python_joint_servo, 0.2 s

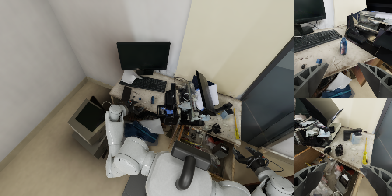R joints -113 -70 136 -122 4 36 69, 358 -344 151, 76 42 -50, 48 -88 -1, 79. L joints 102 -71 -129 -108 5 34 -66, 411 381 108, 80 -33 -50, -38 -93 2, 64. Camera -104 84 1028, 53 24 -81, 42 -91 0
right.servo_j([-1.971, -1.225, 2.366, -2.121, 0.064, 0.637, 1.204])
right.gripper.move(0.079)
left.servo_j([1.772, -1.239, -2.257, -1.883, 0.089, 0.602, -1.150])
left.gripper.move(0.064)

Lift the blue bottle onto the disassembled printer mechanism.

right.servo_j([-1.988, -1.224, 2.348, -2.147, 0.096, 0.632, 1.183])
left.servo_j([1.745, -1.252, -2.232, -1.864, 0.093, 0.588, -1.129])
